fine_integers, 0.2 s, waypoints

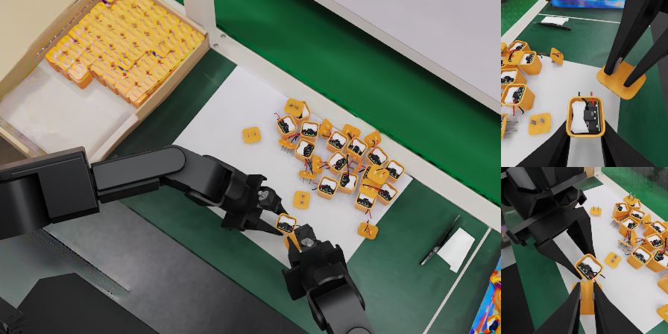R 444 -202 112, 41 70 -59, 87 -50 0, 13. L 464 -158 64, 18 -80 -57, -98 -22 -1, 30. Camera 185 -289 1394, 24 17 -96, 57 -82 0
44372,-20172,11229,-21310,-12299,-10840,1309,46406,-15813,6361,18404,-14814,9717,3007

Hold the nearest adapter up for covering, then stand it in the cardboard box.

45974,-17343,11286,-21313,-12448,-10817,695,46432,-15670,6254,18420,-14815,9718,2478
